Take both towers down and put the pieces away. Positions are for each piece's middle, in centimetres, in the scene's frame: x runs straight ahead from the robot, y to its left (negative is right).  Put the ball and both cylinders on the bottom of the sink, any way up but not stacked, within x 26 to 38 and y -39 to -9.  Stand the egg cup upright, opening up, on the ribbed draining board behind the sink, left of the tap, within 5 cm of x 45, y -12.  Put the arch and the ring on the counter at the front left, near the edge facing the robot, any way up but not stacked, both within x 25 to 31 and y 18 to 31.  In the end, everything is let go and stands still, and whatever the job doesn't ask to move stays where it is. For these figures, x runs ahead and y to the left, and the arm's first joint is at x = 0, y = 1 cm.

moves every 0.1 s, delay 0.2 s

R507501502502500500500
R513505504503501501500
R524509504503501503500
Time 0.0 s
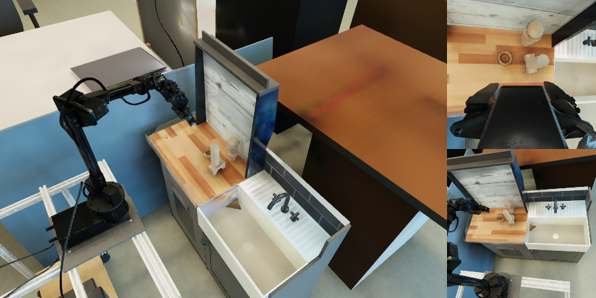C546 R476663440543590503444524580056

R535513500502502505500
R546522495501504512500
R553527493502505517500
R559533495503507517500
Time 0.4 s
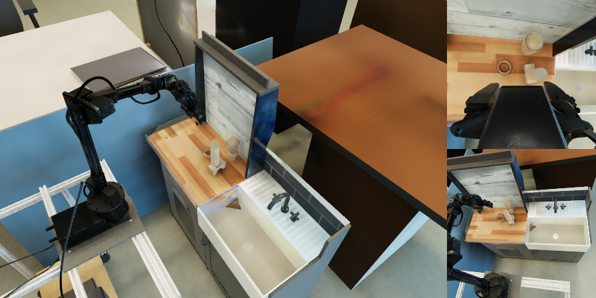C546 R485664442539592507441519578056

R559538497503507516500
R546541501503505510500
R535542504504504504500
R513537501501502504500
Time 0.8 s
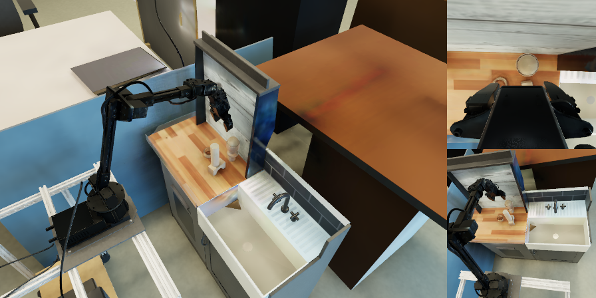C546 R507673444522597511441504580056

R498532497499501504500
R494516498499500503500
R495504500
R496503501
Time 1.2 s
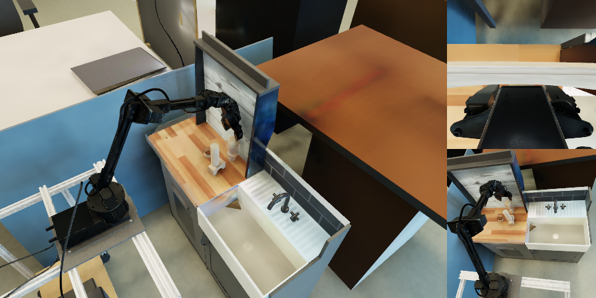C546 R513683445520597512442501582056

R497504500
R497503501
R496504501
R497504500
R497504500
R496503501
R496504501
R496504501
R497503501
R497504501
R497504501
R497504500
R496504500
R497504500
R497504501
R497503501
R497503501
R496504501
R496504501
R497503501
R497503501
R497503501
R497504500
R497503500
R497508500
R497514501
R496519500
R496523499
R496522499
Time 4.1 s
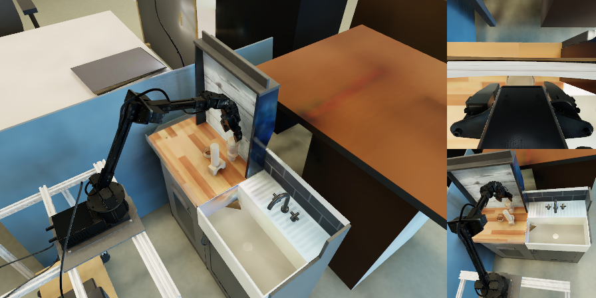C546 R513685444519597512442501581056

R496519500
R497515499
R497512500
R496509500500500502476
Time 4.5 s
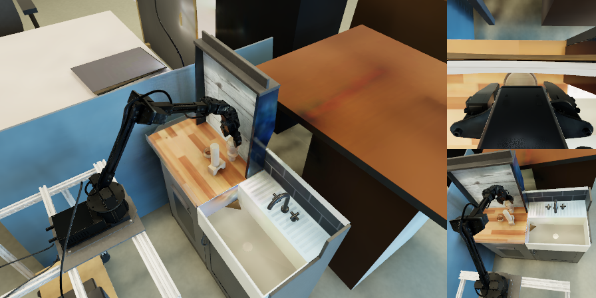C546 R512691444519597512442501581056

R496508500500500502476
R497506500500500501487
R497506500500500501494
R497506500500500501494
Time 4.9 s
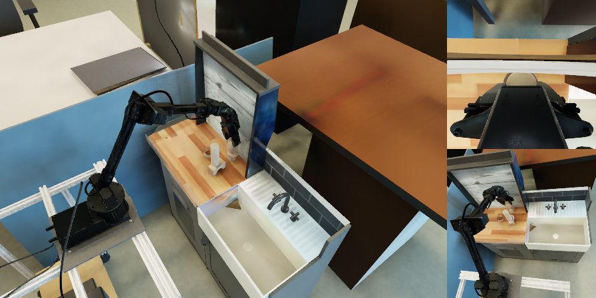C546 R512692444519598512442501581039

R497506500500500502494
R499494500500501501504
R499482502
R499478502
R500479502
R501479502
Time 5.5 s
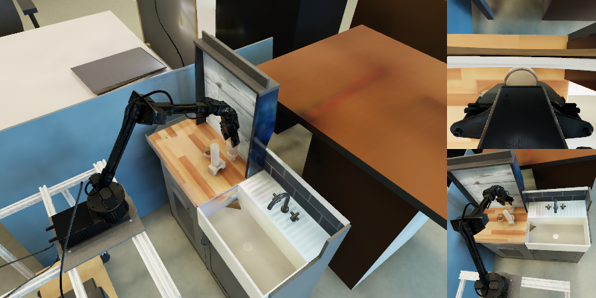C546 R511691443516598509442502581039

R500483502
R500493502
R501501502
R501501502
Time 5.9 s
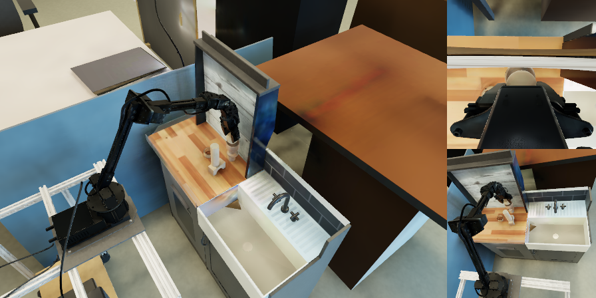C546 R511685443516598509442502581039

hold
hold
R500500502
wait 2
R500492498
R500483496
R497483486500502500500
R494484475500503500500
R497493458501506500500
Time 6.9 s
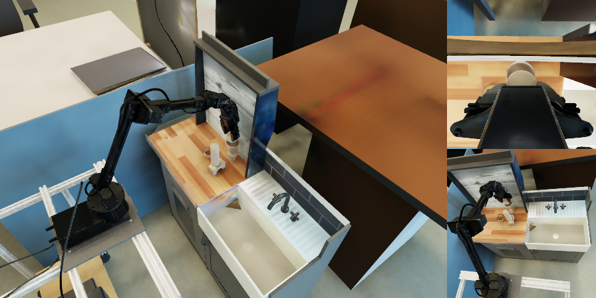C546 R511683443516598510442501581039

R501502446502509499500
R505511437501513498500
R507517433500516499500
R506528431498518501500
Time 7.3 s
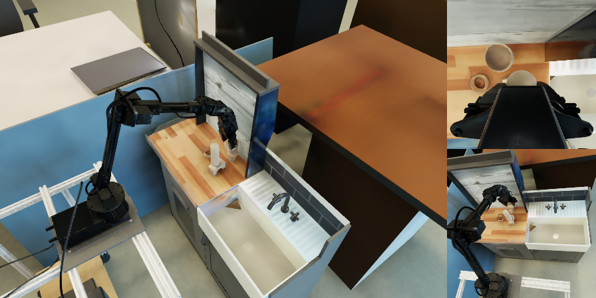C546 R510682429518598510448500586039

R506537430496520502500
R507538432497521503500
R508537435498522502500
R512538436499522501500
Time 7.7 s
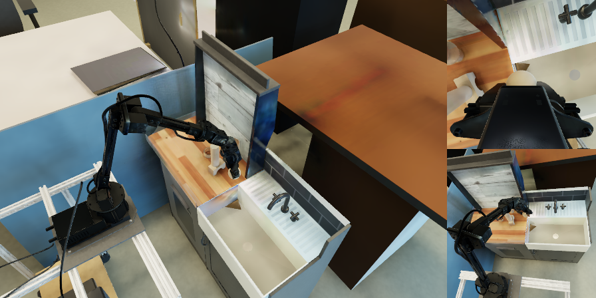C546 R513691406522597506469501595039

R517537438500520500500
R518540440500519500500
R515545442499518502500
R513547448500515503500
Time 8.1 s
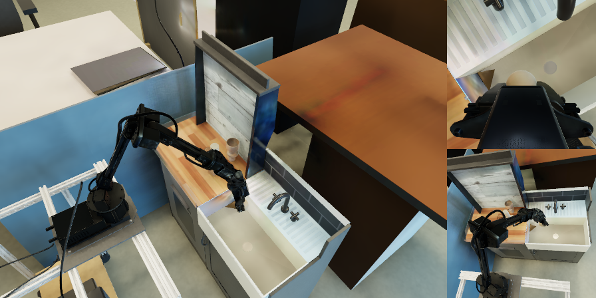C546 R519705384524597501495501600039

R513548456501512502500
R509542469501508502500
R504537480501504502500
R501528490500501502500
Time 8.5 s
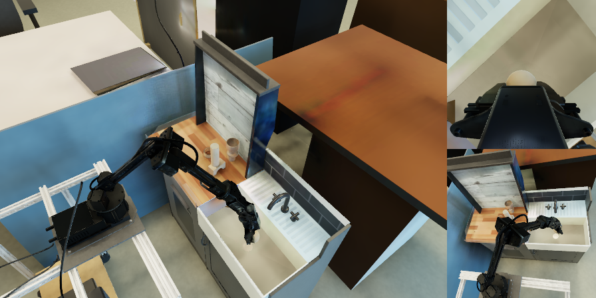C546 R527720367524597497513500599039

R499522494
R498514497499500501500
R498510497
R497505499499499501518
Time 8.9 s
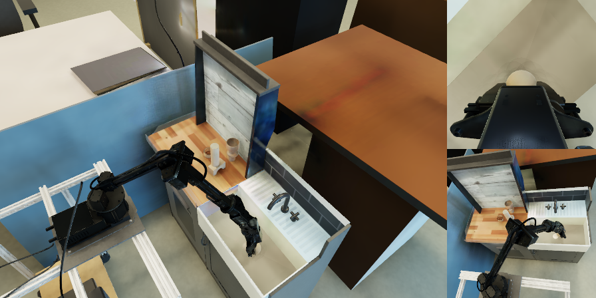C546 R528730364522597497515500599039

R495502501499499503518
R496501501500499502511
R498501500
hold
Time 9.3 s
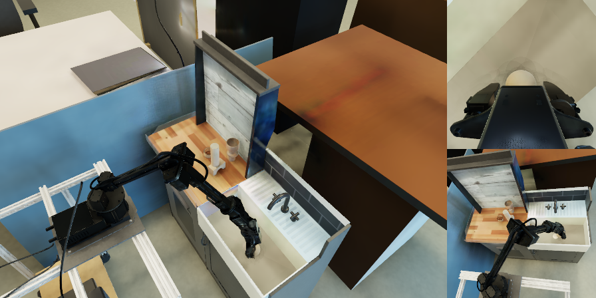C546 R528731364522597496515500599055

R498501500
R498501500
R498501500
R498501500
R497501500
R497501500
R497501500
R498501500
hold
R497501500
R497501500
R497501500
R497501500
hold
R498501500
hold
R497501500
R497501500
hold
R498501500
R498501500
R498501500
R495494500500500502500
R493488501501501502500
R494482503
R498474502
R499464508500498500500
R497458514500496500500
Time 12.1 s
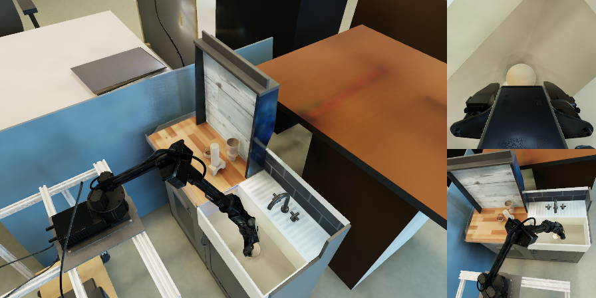C546 R526728364520598497516500599056

R493450524501492498500
R488446535501488497500
R484448545501485496500
R483452551501482495500
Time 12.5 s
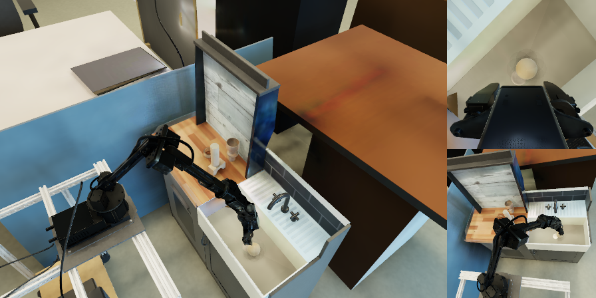C546 R524712368520598498511499599056

R480457555501479496500
R479461558501477496500
R479466562502477495500
R479470564502477495500
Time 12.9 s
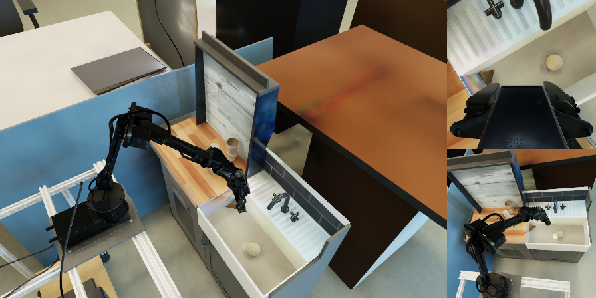C546 R518695386525597505487498599056

R484470567501476494500
R490470570500475493500
R492483572499478495500
R492495572499480497500
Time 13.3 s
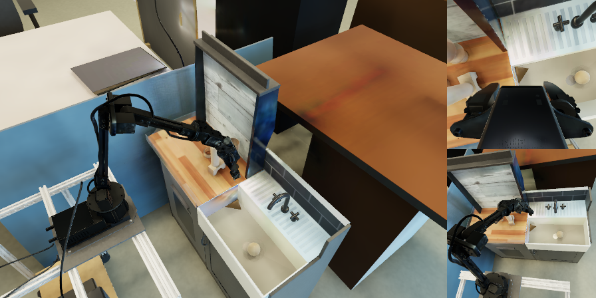C546 R512684409529595514459499591056

R494508567498484499500
R498516562497488500500
R503525546499492499500
R506530532501495498500
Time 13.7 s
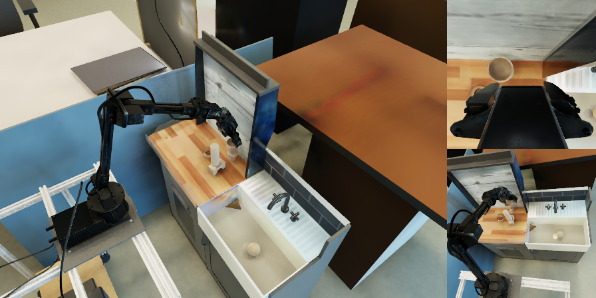C546 R512678435532592523440501580056

R500532513499498501500
R493531500497499503500
R494515497498500503500
R498503496
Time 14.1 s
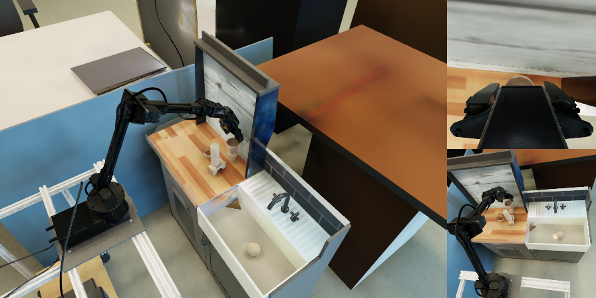C546 R514687445531592525435502576056

R498501498
R498502498
R498502499
R499502499
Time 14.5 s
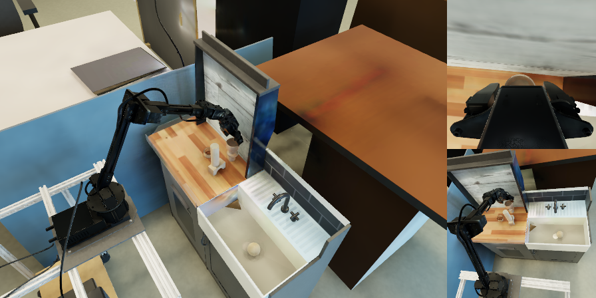C546 R514689445531592524435502576056

R499502499
R498502498
R498502498
R498503498
R499502499
R498502499
R498503499
R498502499
R499502499
R499503498
R498502498
R498502498
R498502499
R499502499
R498502499
R498502498
R498503498
R498503498
hold
R499502499
R499502499
R497507500
R496513502499499500500
R497518501
R496521501
R495520500
R495517501
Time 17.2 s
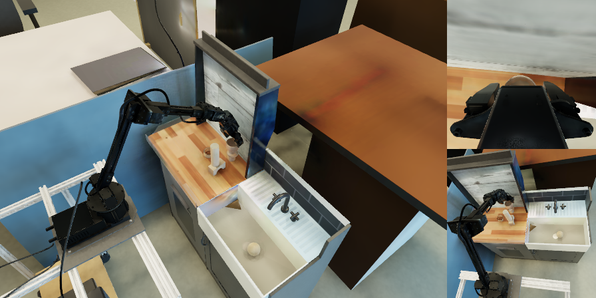C546 R514692446531592524435502576056

R496513500
R496511500
R497507499500500501484
R497505500500500501484
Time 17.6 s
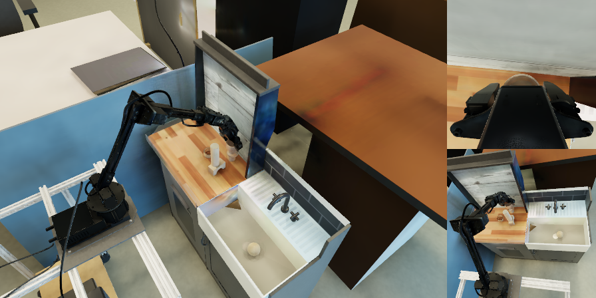C546 R513696446531592524435502576056

R497504500499500501491
R497504500499500501494
R497504500499500501494
R497504500499500501494
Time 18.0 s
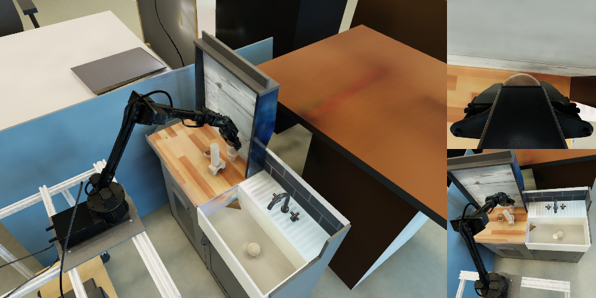C546 R513697446531592524435502576046

R499492501500500500504
R502481502500500499500
R503478502
R502479502
R503480503
R503483502
R502492500
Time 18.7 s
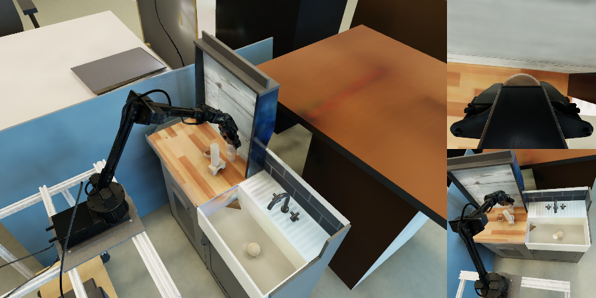C546 R513694445528593523435501576046

R501499500
hold
R501498500
hold
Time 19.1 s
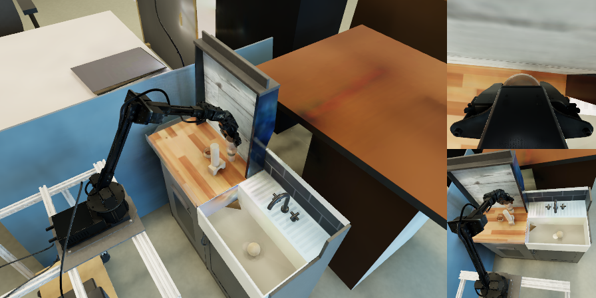C546 R513692445529593523435501576046

R501498500
R501498500
hold
R502498501
R502497500
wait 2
R501498501
hold
R500491500
R501483498
R501471495501501500500
R501461491
R494453483501501500500
R486451476501500501500
R488458466
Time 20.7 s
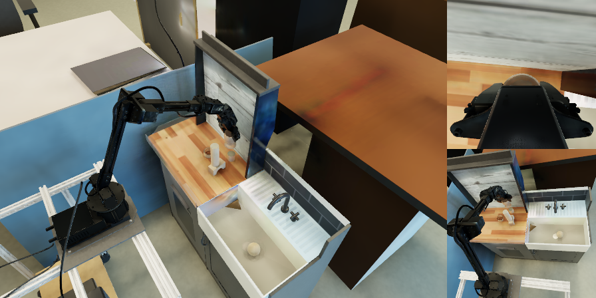C546 R511682444528594522435501576046

R491469460
R501487454502501498500
R511500452503501496500
R521525450501503499500
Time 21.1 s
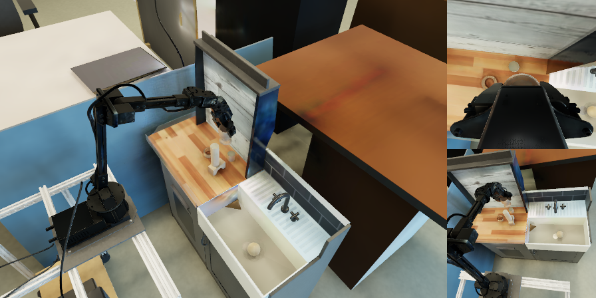C546 R507668432527593524433501574046

R526545449499503503500
R536547458500503501500
R543551466500503501500
R542550476500503501500
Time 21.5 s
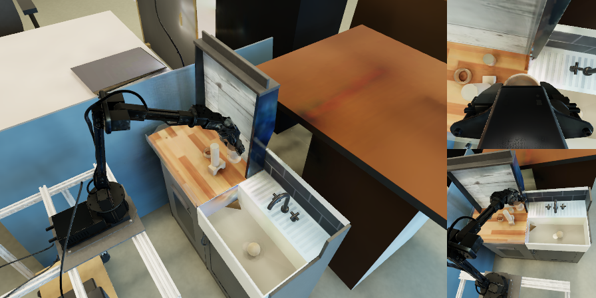C546 R515676416531591526430503572046

R540548484501503501500
R528544492
R520538497
R510528499
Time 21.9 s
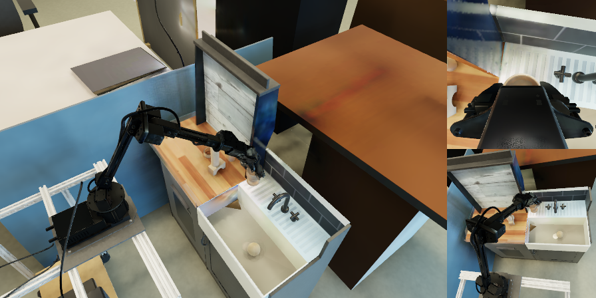C546 R530693409531591526431502572046

R504521500
R500515500
R501510500
R498506500499499501514
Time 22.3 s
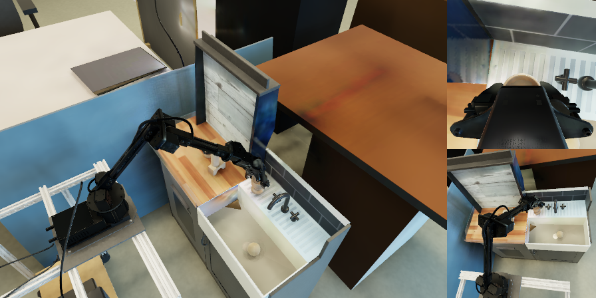C546 R534703409530592526431502573046

R496502501499498502510
R497501501500499502507
hold
R499501500
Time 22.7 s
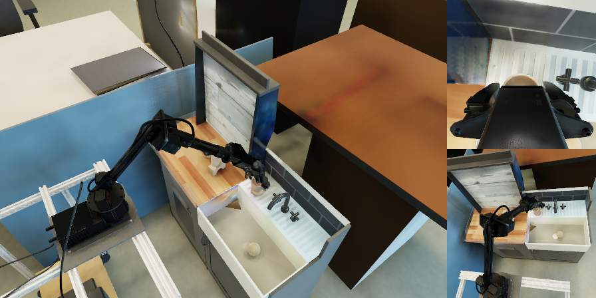C546 R534704409530592526431502573055

R499501500
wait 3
R499502501
hold
hold
R500492499499499500500
R500484499
R503475499
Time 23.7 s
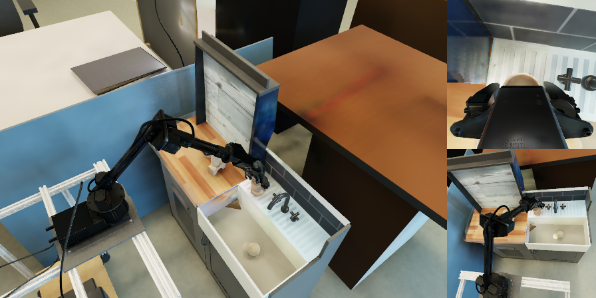C546 R533704409528592526431501572056

R505470499500500497500
R489469501499500498500
R471472503498499502500
R460467510497501504500
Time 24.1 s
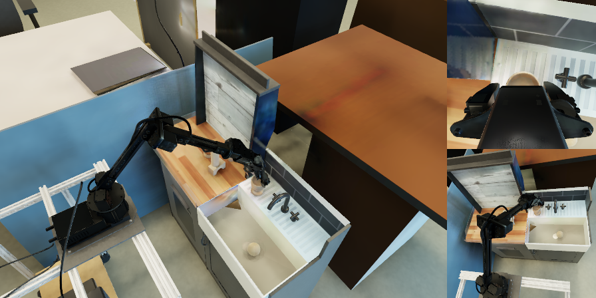C546 R533698409527593525430501572056

R457463515496503504500
R462459534496503502492
R470457547496504501492
R474480556494502504500
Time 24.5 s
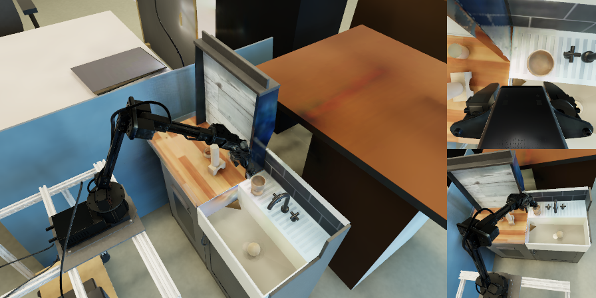C546 R520686410522596519437499577054

R478500562494502507500
R484518558494502507500
R489531551494501506500
R496545540496501505500
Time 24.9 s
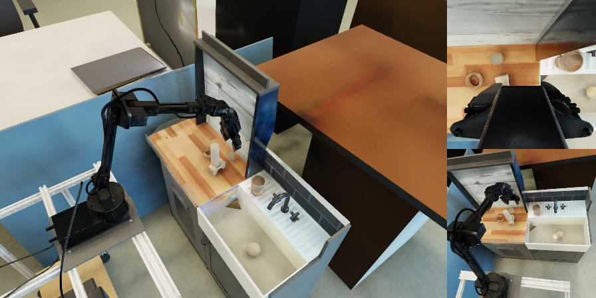C546 R511678429517598511446500584048

R503554531497501502500
R502552517497500502500
R499547508
R495534501498500502500
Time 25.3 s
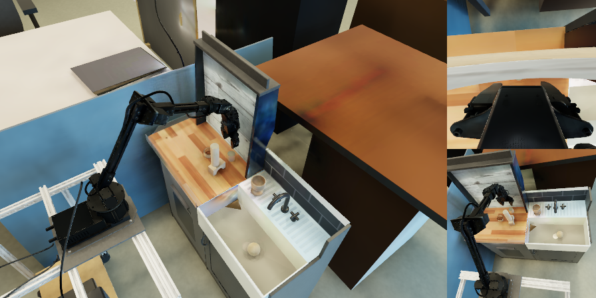C546 R511693443512599506448501586048

R493525497498500502500
R496511498499501501500
R498502498
hold
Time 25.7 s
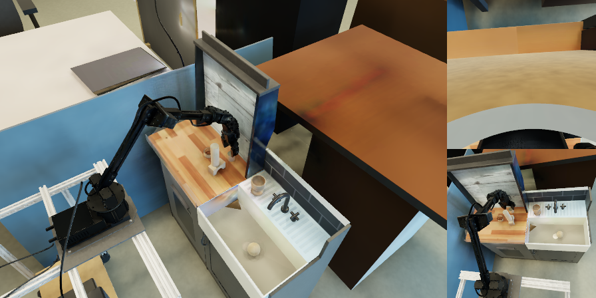C546 R511704444511599505449501586048

hold
hold
hold
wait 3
R498508497500501502500
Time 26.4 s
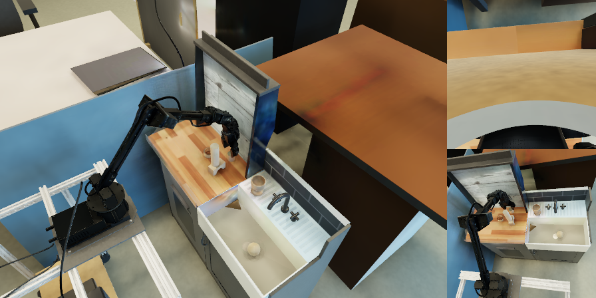C546 R511704444510599505449501586048

R498515494501502502500
R498519494
R499521495
R502516500
R504512503501501499500
R504508503
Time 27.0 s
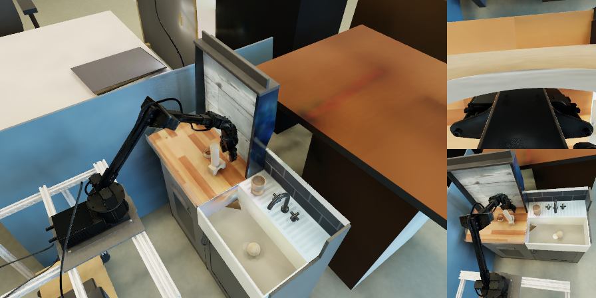C546 R510711443509600504449501586048

R506502504503500498500
R506500503503500498474
R505500502502501499474
R504500501501501499486
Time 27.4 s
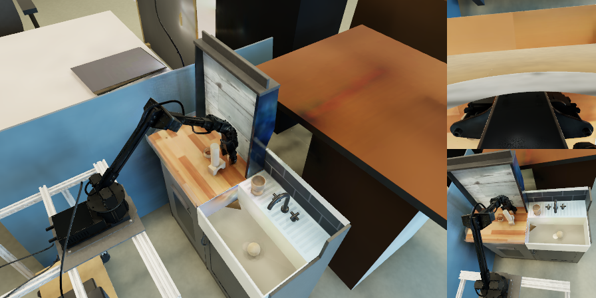C546 R510714443509600504450501586042

R503499501501500499494
R503499501502500500495
R504499501502501499495
R500493498500501501504
R496486496499500502500
R498482497
R500481499
